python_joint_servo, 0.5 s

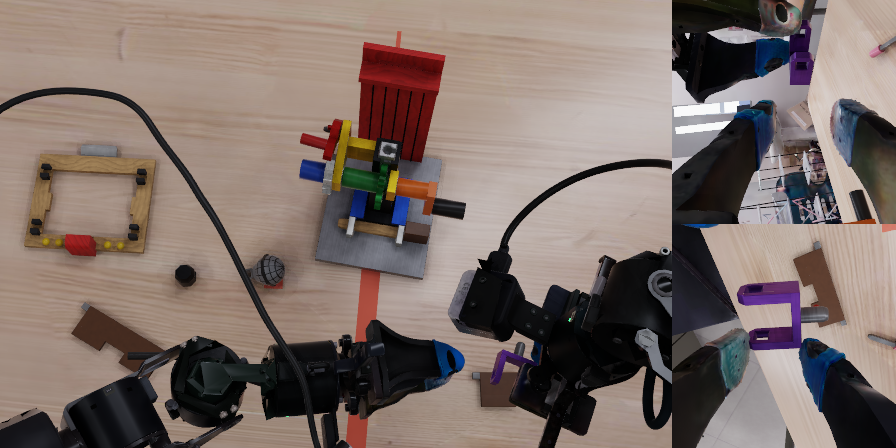R joints 47 64 -70 119 66 16 -75, 182 -142 180, -6 15 -99, 94 -32 -11, 28. L joints -10 -35 59 94 66 12 -25, 186 -73 181, 19 -97 -16, -6 15 -99, 29. Camera 45 9 909, 33 3 -94, 9 -100 0
right.servo_j([0.814, 1.115, -1.217, 2.082, 1.157, 0.285, -1.317])
right.gripper.move(0.028)
left.servo_j([-0.174, -0.617, 1.037, 1.644, 1.160, 0.212, -0.429])
left.gripper.move(0.029)

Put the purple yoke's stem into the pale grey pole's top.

right.gripper.move(0.000)
left.servo_j([-0.139, -0.515, 1.061, 1.635, 1.229, 0.157, -0.313])
left.gripper.move(0.030)
